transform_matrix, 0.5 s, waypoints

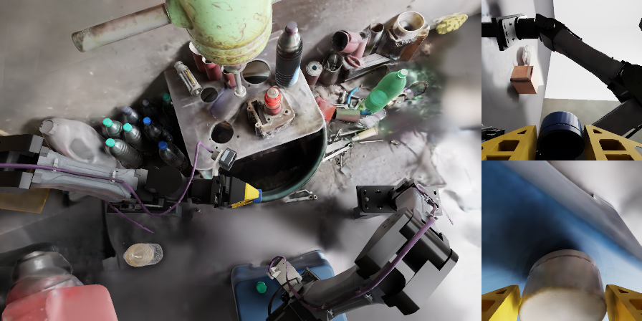R -236 -98 -69, 2 -3 -100, 74 -67 4, 56. L -16 25 190, -4 -100 -7, -2 -7 100, 29. Camera -126 -9 812, 29 10 -95, 2 -100 -9
right matrix: 0.672 0.741 0.025 -0.236 0.741 -0.671 -0.034 -0.098 -0.009 0.041 -0.999 -0.069; gripper: 0.056
left matrix: 0.999 -0.019 -0.045 -0.016 -0.046 -0.072 -0.996 0.025 0.016 0.997 -0.073 0.190; gripper: 0.029

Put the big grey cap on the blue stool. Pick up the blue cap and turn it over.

right matrix: 0.668 0.744 -0.005 -0.248 0.744 -0.668 0.033 -0.084 0.021 -0.026 -0.999 -0.069; gripper: 0.045
left matrix: 0.999 0.003 -0.036 -0.018 -0.036 0.013 -0.999 0.021 -0.002 1.000 0.014 0.211; gripper: 0.018
